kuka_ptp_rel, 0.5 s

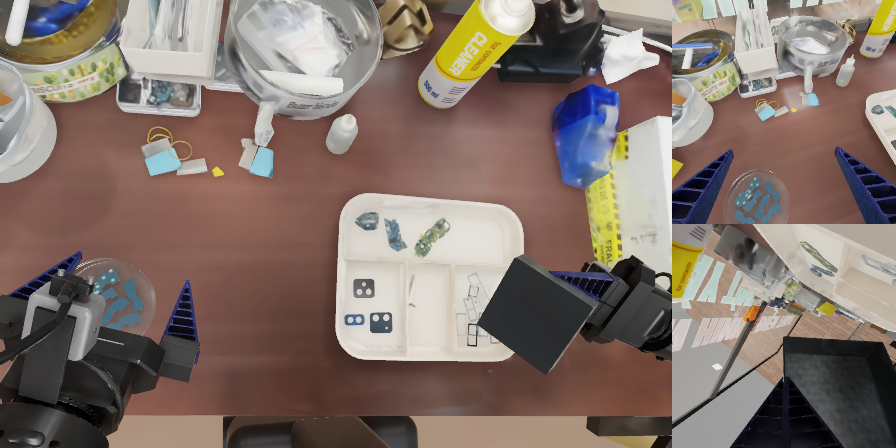R joints -5 -35 -2 -64 -133 84 -57, 325 -198 139, 43 90 -3, -78 35 -51, 2. L joints 26 35 26 -143 56 59 97, 334 308 204, 77 -23 -59, -28 -96 1, 103. Camera 313 214 720, 13 -21 -97, -3 -98 20

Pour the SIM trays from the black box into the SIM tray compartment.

R: PTP_REL {A1 10.08, A2 -3.06, A3 -2.68, A4 -23.42, A5 5.90, A6 -17.69, A7 7.10}
R: GRIP(0.0)
